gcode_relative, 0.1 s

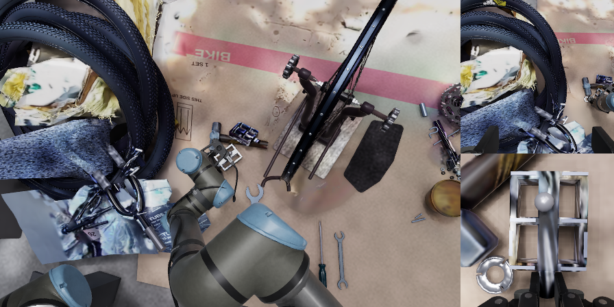R 529 104 25, 13 -8 -99, -59 -80 -1, 16. L 375 434 752, 49 -1 -87, 0 -100 1, 87. Camera 381 -141 1217, 17 17 -97, 26 -96 -12

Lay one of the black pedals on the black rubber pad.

T1 G91 G1 X-0.4 Y-0.5 Z2.7 A0.0 B0.3 C0.0 S0.0
